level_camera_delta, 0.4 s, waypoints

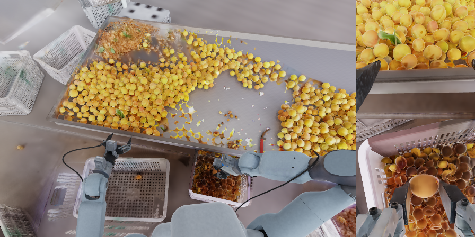R 189 1112 297, -36 93 13, 34 0 94, 34. L -310 970 459, 19 29 94, 98 2 -20, 101. Camera 1492, -1 87 50, 100 1 0

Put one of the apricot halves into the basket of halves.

R501550500500500500494
